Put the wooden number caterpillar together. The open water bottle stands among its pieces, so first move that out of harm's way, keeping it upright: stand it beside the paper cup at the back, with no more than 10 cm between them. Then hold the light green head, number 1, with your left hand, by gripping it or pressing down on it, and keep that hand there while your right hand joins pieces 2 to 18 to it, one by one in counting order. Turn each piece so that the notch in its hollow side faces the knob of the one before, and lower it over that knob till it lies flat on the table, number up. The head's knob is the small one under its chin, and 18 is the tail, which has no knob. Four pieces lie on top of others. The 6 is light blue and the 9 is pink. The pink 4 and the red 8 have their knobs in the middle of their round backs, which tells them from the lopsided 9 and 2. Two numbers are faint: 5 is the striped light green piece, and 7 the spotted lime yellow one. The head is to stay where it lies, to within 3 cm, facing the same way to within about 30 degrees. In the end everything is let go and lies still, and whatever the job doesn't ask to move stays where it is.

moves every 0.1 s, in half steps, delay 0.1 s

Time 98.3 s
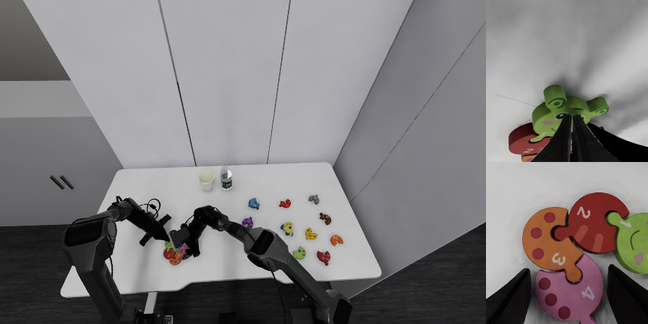C546 R440717331452583471447500585057 L425716344551584484565474571000

R500490500 L499508497
R500482500502500501500 L499508497
R501468498502500504500 L499508497
R498452499506500506500 L499508497
R513452498504506500507 L499508497
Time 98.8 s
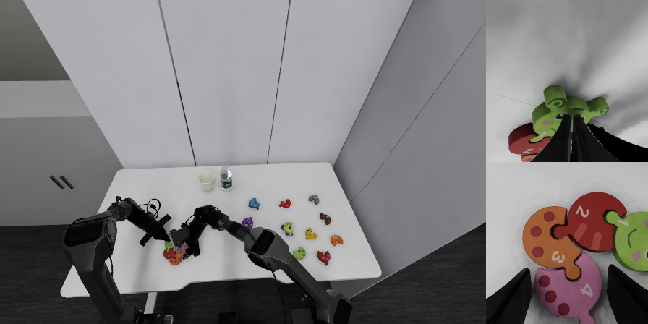C546 R440716332452583471448499585057 L425716344551584484565474571000

R524460498501512494507 L499508497
R543468498502524485500 L499510497
R560472501503534479500 L499508497
R571476503504540477500 L499508497
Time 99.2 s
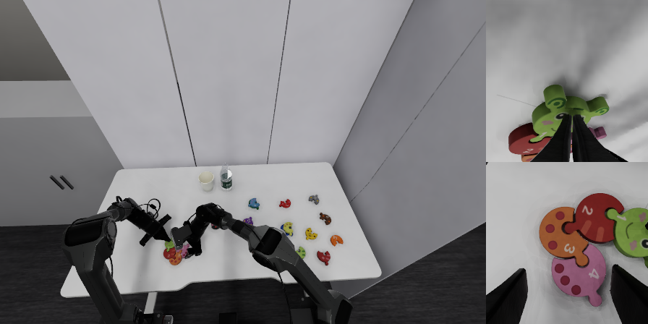C546 R445710331454585474454501589063 L425716344551584484565474571000

R574478500505540475500 L498508499
R578486498505542475500 L499508497
R581492497507542476500 L499508497
R584496496508542479500 L499508497
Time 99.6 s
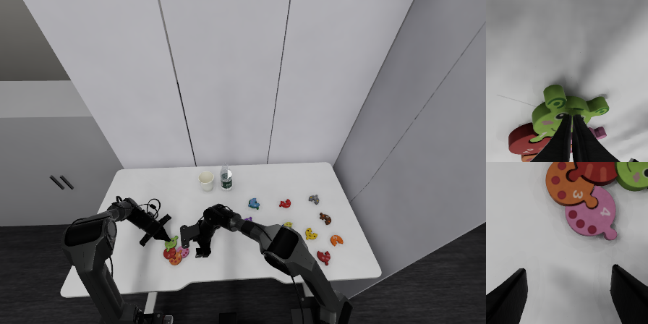C546 R458707331462591485476505597063 L425716344551584484565474571000

R585498497510542480500 L499508497
R555496498508528486500 L499508497
R555494498511528490500 L498508499
R565494497511530490500 L499508497
